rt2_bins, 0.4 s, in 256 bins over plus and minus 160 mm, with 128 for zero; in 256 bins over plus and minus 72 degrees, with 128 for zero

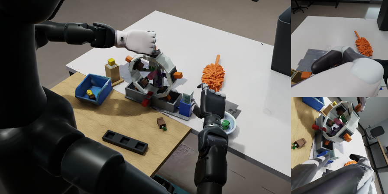R 481 -200 206, 47 81 -34, 66 -6 75, 40, tips -14 85 168, -12 137 176, -20 99 121, -39 101 117, -57 106 111. L 567 29 262, 82 8 -57, 8 -100 -1, 40, tips 8 96 165, 7 155 176, 24 114 117, 31 107 108, 55 106 110. Camera -214 -485 834, 62 44 -65, 57 -82 -2

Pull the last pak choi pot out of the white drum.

0 128 128 128 128 128 128 115 128 128 128 128 128 128 128 128 128 128 128 128 128 128 128 128 128 129 128 128 128 117 128 128 128 128 128 128 128 128 128 128 128 128 128 128 128
